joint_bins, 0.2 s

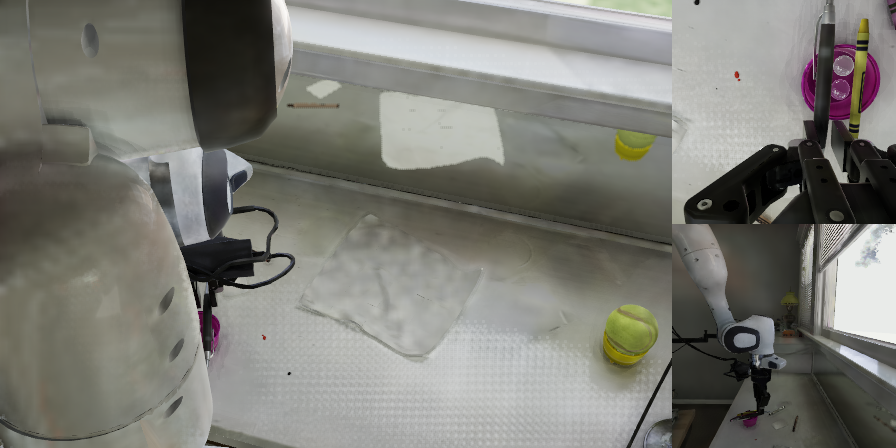R joints -1 5 10 -153 -6 157 5, 409 71 57, -1 -2 -100, -19 98 -2, 17. Camera -192 -139 873, 67 4 -74, 6 -100 0

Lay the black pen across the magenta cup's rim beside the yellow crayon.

129 108 129 129 138 107 121 64
